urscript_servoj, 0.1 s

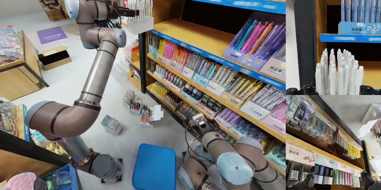R joints 127 -164 136 -113 -128 24, 150 -230 423, 86 -12 -50, 11 99 -5, 88. L joints 69 -80 55 -142 -126 188, 611 54 811, 54 -82 -19, -84 -55 0, 67. Camera -129 68 966, 65 -4 -76, -9 -100 -3
servoj([2.2182, -2.8588, 2.3740, -1.9680, -2.2323, 0.4274]) # right
rq_move(0) # right
servoj([1.2065, -1.3991, 0.9560, -2.4707, -2.1940, 3.2883]) # left
rq_move(59) # left

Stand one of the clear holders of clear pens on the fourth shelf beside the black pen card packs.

servoj([1.1728, -1.3669, 0.9009, -2.4393, -2.1598, 3.2836]) # left
rq_move(175) # left
